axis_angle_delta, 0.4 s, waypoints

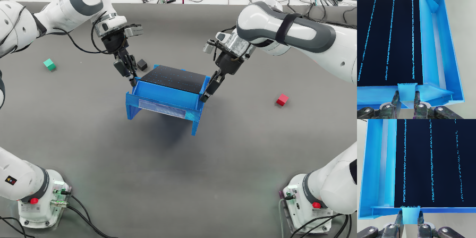R 257 -94 329, -57 51 -65, 68 -15 -72, 18. L 313 148 332, -70 -41 -58, -68 15 72, 18. Camera -188 -18 1174, 40 1 -92, 2 -100 0

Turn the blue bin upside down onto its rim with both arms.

right position: -4.6 2.2 -9.7; rotation: -0.25 -0.96 -0.11 31.1; gripper: 0.0
left position: -3.4 1.9 -9.8; rotation: -0.27 -0.96 -0.08 30.8; gripper: 0.0
